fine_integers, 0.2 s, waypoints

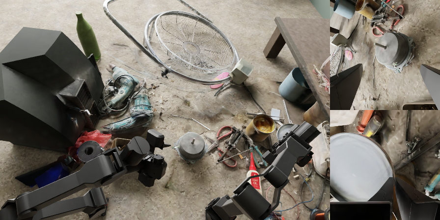R 281 -511 129, 44 -40 -80, -56 57 -60, 1. L 164 -19 219, 45 -68 -58, -70 14 -70, 69. Camera -85 -18 898, 54 2 -84, 7 -100 3
28075,-51083,12945,-10552,25395,-8218,108,16370,-1917,21886,-14584,23555,-14333,6899

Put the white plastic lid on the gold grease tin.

31917,-48794,16945,-10434,21369,-12422,0,16374,-1891,21899,-14361,23518,-14412,7000
